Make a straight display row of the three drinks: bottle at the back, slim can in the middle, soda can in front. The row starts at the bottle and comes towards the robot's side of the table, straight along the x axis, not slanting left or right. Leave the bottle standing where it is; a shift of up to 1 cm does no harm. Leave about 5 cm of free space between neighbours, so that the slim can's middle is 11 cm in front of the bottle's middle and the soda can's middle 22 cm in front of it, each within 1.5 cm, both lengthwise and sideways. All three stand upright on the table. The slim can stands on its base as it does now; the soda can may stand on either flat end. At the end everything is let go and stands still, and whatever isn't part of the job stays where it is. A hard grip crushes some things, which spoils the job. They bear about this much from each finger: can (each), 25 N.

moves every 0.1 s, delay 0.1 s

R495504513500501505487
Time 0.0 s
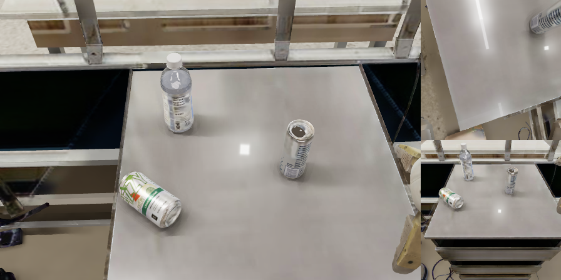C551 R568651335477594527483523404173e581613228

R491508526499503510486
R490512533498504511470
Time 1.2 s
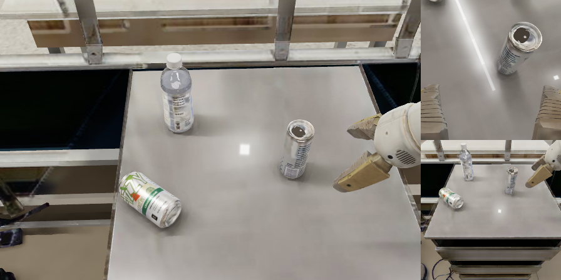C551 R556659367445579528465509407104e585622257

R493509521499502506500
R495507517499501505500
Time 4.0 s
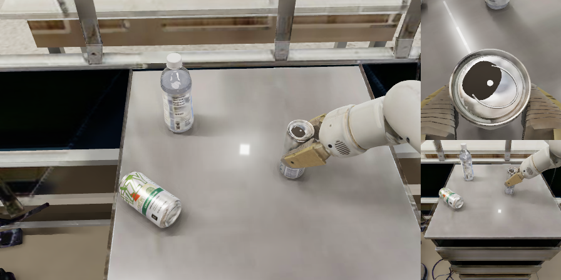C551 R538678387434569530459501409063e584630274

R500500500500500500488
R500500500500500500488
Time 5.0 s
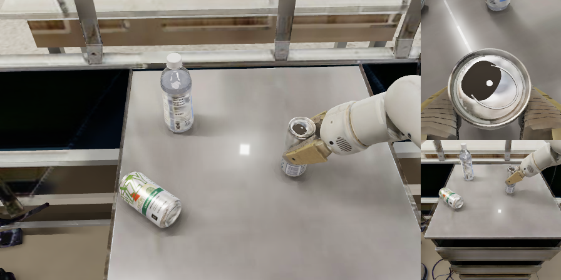C551 R537673387435569532455499411059e583628273

R488480500501506500500
R495492499
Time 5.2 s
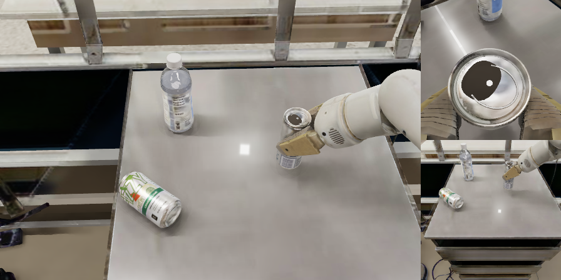C551 R535669388437569535451500413059e581627272

hold
hold
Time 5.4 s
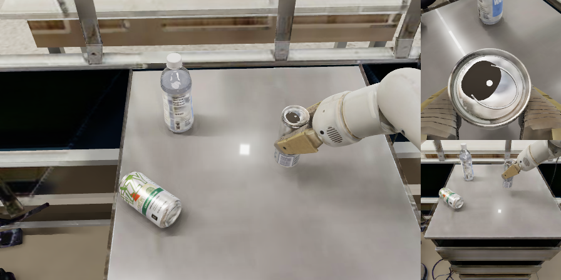C551 R534668387437569536451500413059e581626271

hold
R486500502501502500500
R472500503501504500500
R462500502500503500500
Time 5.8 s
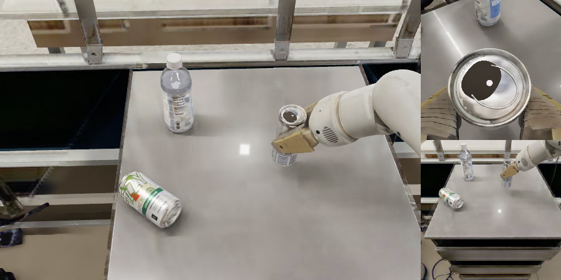C551 R530668389439569539447500415059e580625271

R461499502500503500500
R461500503500504500500
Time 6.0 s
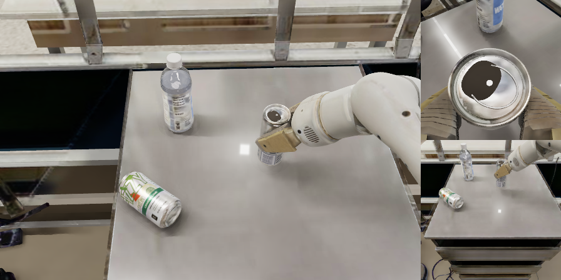C551 R522668390440569540445500417059e577623271

R473499501
R473499501500502500500
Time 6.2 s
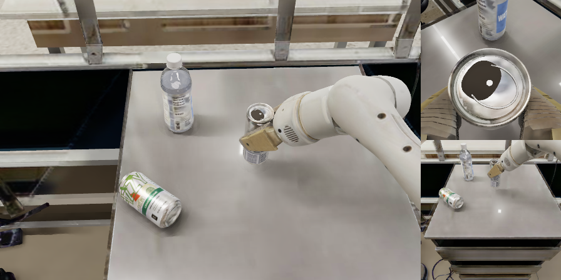C551 R517668390441569541443500418059e576623271

R468499503500504500500
R462500503501503499500
